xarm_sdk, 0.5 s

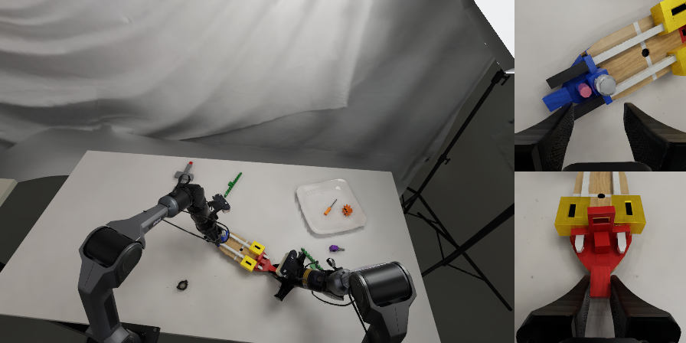R 252 -91 27, 34 69 -64, 89 -45 -2, 18. L 333 119 76, -7 -26 -96, -78 -59 21, 50. Camera -70 -37 919, 64 3 -77, 9 -100 3
right.set_servo_cartesian([252.1, -90.6, 27.0, -178.3, -50.1, 61.9])
right.set_gripper_position(153)
left.set_servo_cartesian([332.7, 119.4, 76.0, 167.8, -9.3, -51.1])
left.set_gripper_position(425)

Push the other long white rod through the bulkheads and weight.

right.set_servo_cartesian([232.2, -82.9, 26.5, -179.8, -49.7, 52.6])
right.set_gripper_position(35)
left.set_servo_cartesian([337.0, 107.6, 100.0, 160.7, -10.4, -34.5])
left.set_gripper_position(426)
